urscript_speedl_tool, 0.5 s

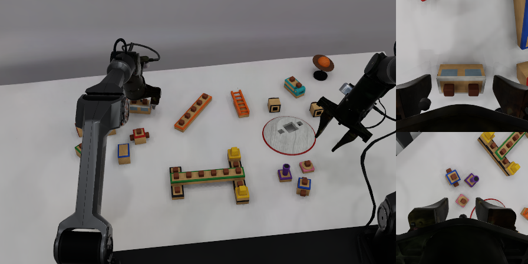R 312 898 808, -39 92 -9, -74 -25 63, 44. L -176 1009 1053, 3 94 33, -99 0 11, 85. Camera 1047, 0 73 68, 100 0 0

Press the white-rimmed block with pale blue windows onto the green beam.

speedl(in_tool([0.000, 0.000, 0.000, 0.00, 0.00, 0.00]), a=5) # right
rq_move(142) # right
speedl(in_tool([0.005, 0.000, 0.025, 0.00, 0.00, 0.00]), a=5) # left
rq_move(36) # left
